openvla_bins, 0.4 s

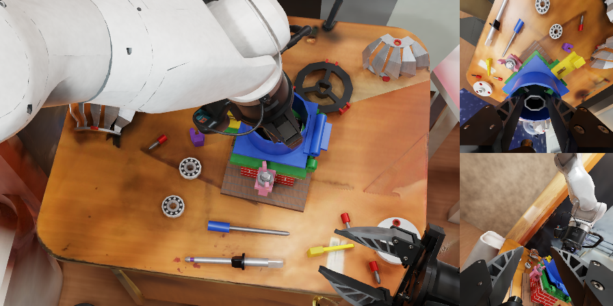R 129 120 759, -94 -35 7, 31 -90 -32, 51. L 61 -46 861, 22 25 94, -53 -78 33, 34. Camera 924, 0 -39 -92

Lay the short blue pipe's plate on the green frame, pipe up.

128 128 128 128 128 128 158 128 129 132 128 128 128 0
